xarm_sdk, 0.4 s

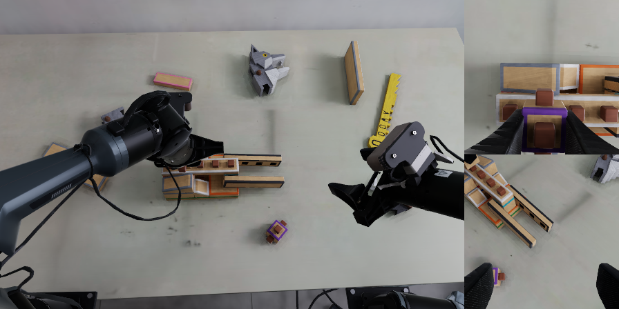R 212 -212 223, 50 50 -71, 70 -72 -1, 79. L 288 79 126, 26 -1 -97, 1 -100 1, 31. Camera 4 0 717, 44 -3 -90, -2 -100 2
right.set_servo_cartesian([211.9, -211.8, 223.3, -178.9, -44.6, 43.4])
right.set_gripper_position(677)
left.set_servo_cartesian([288.1, 78.6, 125.6, 179.2, -15.1, 1.0])
left.set_gripper_position(265)

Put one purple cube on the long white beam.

right.set_servo_cartesian([211.8, -211.6, 223.4, -179.1, -44.7, 43.5])
right.set_gripper_position(694)
left.set_servo_cartesian([287.9, 78.5, 118.8, 179.7, -15.0, 0.7])
left.set_gripper_position(0)
